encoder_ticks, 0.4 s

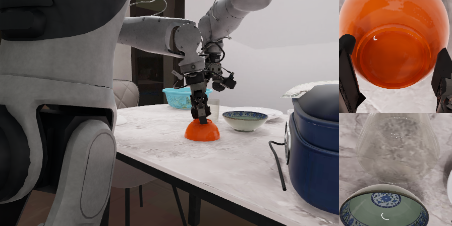R joints -5 -65 -1 -56 -15 -30 77, 526 -189 120, 0 1 -100, 91 -42 -1, 97. L joints 27 -109 -1 -60 34 9 -69, 295 -212 58, 6 -20 -98, -94 -34 2, 57. Camera -469 -392 222, 92 35 -18, 36 -93 0
1997,1303,2040,1407,1877,1703,2922,97,2351,813,2038,1371,2429,2145,1258,57

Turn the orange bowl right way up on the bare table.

1998,1304,2038,1407,1876,1703,2921,98,2344,813,2046,1371,2424,2149,1260,32
